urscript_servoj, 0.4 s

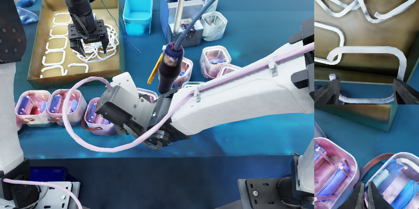R joints 72 110 60 -1 32 32, 224 91 80, 67 34 -66, 46 -89 2, 5. L joints -14 128 111 -72 0 -28, 421 202 99, 0 0 -100, 24 -97 0, 59. Camera -71 16 557, 53 -2 -85, -2 -100 1
servoj([1.2578, 1.9209, 1.0497, -0.0183, 0.5634, 0.5655]) # right
rq_move(242) # right
servoj([-0.2514, 2.2339, 1.9311, -1.2636, 0.0009, -0.4894]) # left
rq_move(88) # left

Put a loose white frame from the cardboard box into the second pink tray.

servoj([1.2578, 1.9209, 1.0495, -0.0168, 0.5634, 0.5655]) # right
rq_move(255) # right
servoj([-0.2509, 2.2486, 1.9291, -1.2563, 0.0038, -0.4889]) # left
rq_move(69) # left
